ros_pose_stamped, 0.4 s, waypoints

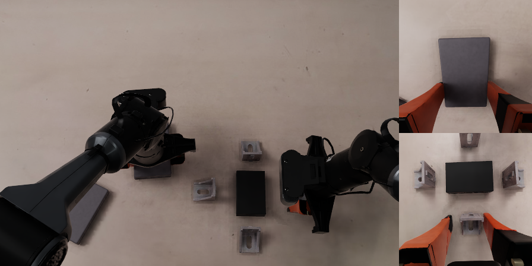R 283 -167 37, 1 36 -93, 100 -3 0, 51. L 358 91 24, 11 1 -99, 7 -100 0, 69. Camera 60 5 899, 37 0 -93, -1 -100 0
right_pose: {position: {x: 0.2829, y: -0.1671, z: 0.0374}, orientation: {x: -0.706, y: -0.684, z: -0.130, w: 0.128}}
right_gripper: {position: 0.0514}
left_pose: {position: {x: 0.3575, y: 0.0913, z: 0.0243}, orientation: {x: -0.998, y: -0.036, z: -0.055, w: 0.002}}
left_gripper: {position: 0.0694}

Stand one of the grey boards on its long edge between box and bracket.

right_pose: {position: {x: 0.2772, y: -0.1684, z: 0.0978}, orientation: {x: -0.684, y: -0.707, z: -0.143, w: 0.107}}
right_gripper: {position: 0.0520}
left_pose: {position: {x: 0.3591, y: 0.0920, z: 0.0400}, orientation: {x: -0.998, y: -0.038, z: -0.059, w: 0.001}}
left_gripper: {position: 0.0281}
